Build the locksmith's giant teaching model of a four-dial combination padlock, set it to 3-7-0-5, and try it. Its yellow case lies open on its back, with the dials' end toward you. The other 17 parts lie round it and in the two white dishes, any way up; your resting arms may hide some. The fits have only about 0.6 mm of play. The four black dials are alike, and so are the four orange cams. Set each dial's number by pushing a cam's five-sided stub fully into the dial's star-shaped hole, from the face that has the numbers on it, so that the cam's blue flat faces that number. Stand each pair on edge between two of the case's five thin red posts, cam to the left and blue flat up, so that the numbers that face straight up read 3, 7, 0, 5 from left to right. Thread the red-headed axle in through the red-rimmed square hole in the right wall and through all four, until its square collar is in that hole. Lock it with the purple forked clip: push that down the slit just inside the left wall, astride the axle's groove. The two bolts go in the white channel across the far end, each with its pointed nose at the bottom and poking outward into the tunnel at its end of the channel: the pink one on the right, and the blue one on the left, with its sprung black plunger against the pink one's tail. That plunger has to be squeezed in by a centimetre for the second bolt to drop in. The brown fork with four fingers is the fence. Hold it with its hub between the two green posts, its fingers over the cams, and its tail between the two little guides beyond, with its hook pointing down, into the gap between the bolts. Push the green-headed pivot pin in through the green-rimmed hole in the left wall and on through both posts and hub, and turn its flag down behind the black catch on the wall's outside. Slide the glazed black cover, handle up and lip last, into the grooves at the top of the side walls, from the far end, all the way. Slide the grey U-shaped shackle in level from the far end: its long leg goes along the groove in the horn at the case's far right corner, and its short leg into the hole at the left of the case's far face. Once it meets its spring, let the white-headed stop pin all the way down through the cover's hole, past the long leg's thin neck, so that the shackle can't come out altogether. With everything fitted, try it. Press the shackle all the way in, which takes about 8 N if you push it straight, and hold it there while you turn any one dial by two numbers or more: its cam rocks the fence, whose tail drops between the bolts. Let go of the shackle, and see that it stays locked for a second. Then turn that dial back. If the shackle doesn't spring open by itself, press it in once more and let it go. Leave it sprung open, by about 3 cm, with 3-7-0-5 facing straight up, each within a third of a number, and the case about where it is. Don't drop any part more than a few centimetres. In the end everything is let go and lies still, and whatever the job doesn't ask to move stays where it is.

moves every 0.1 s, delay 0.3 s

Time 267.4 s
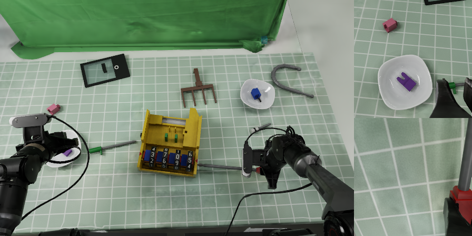C564 R566709304500600505507495600018 L416670319492577563599503510023

R504498502
R502499501
R502499501
R502499501
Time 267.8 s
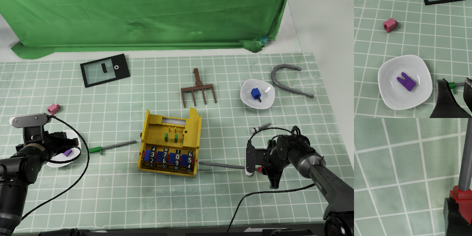C564 R568709304498600507509494599018 L416670319492577563599503510023

R502499501
hold
hold
hold
hold
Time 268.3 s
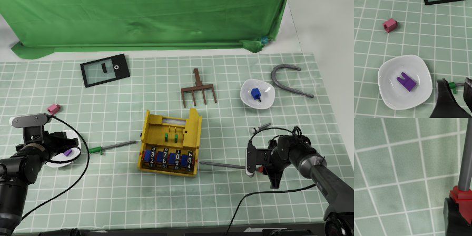C564 R568709304498600507509493599018 L416670319492577563599503510023

R498500500
R496500499499501500490
R495500498
R494500498498501499490
R493500499
R491500500
R491500501
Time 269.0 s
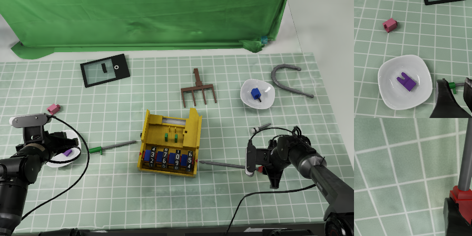C564 R567709305498600507511493599018 L416670319492577563599503510023

R491500501
R491500502
R490500502
R490500503
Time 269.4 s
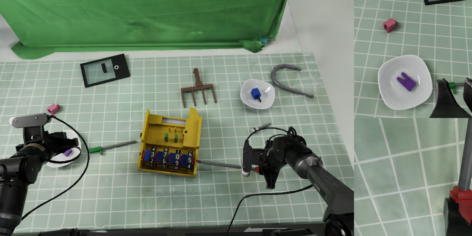C564 R565709304498600507511493599018 L416670319492577563599503510023

R490500503
R491500502
R491500503
R490500504
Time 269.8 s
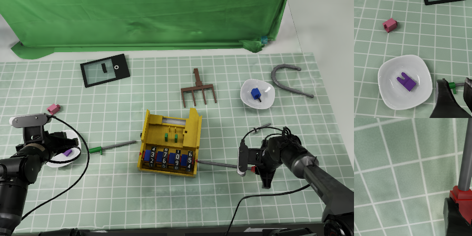C564 R562709305498600507511493599018 L416670319492577563599503510023

R489499504
R489499504
R489499504
R490500504
